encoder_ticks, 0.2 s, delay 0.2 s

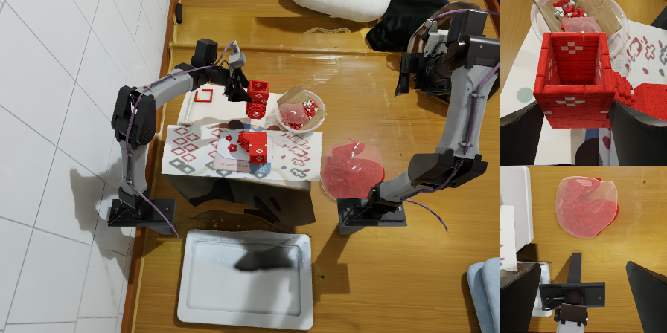R joints -12 85 110 -88 -6 -9, 271 -445 304, 46 1 -89, -1 -100 -2, 87. L joints -29 122 95 -10 58 22, 392 26 149, -4 -95 -32, -98 -2 18, 62. Camera -240 6 991, 38 2 -92, 0 -100 -2
1912,3017,3304,1047,1982,1940,87,1717,3437,3128,1931,2709,2297,62

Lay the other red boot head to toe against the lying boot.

1912,3017,3304,1047,1982,1940,87,1685,3314,3077,1784,2526,2190,45
